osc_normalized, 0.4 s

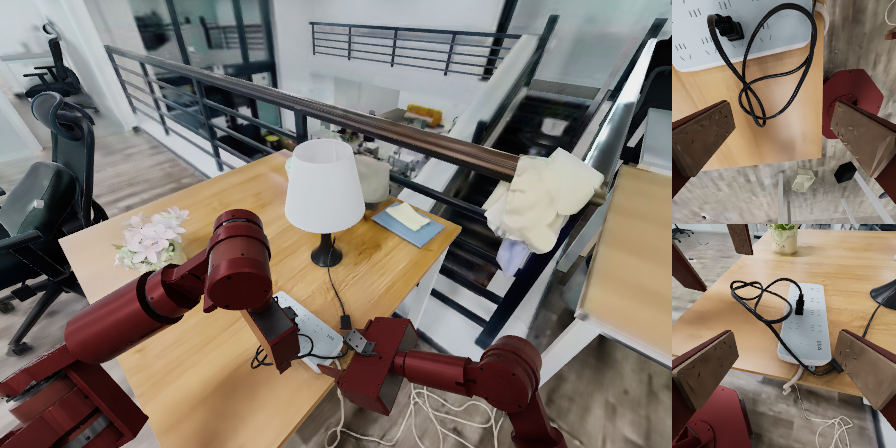R 567 -1 126, 41 71 -57, 87 -50 0, 74. L 558 117 148, -1 -1 -100, -76 -65 1, 74. Base. Camera 312 1 646, 78 0 -63, 1 -100 1

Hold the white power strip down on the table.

[0.000, 0.000, 0.000, 0.000, 0.000, 0.000, -1.00, 0.000, 0.000, 0.000, 0.000, 0.000, 0.000, -1.00, 0.098, -0.082, 0.024]
